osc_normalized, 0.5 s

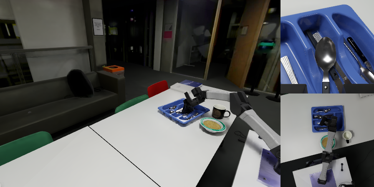R 602 -200 24, 67 40 -63, 68 -67 30, 9. Camera 184 795 620, 62 -68 -39, -74 -68 1

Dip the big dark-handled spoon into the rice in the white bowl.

[0.001, 0.000, 0.004, -0.002, -0.006, 0.009, 0.31]
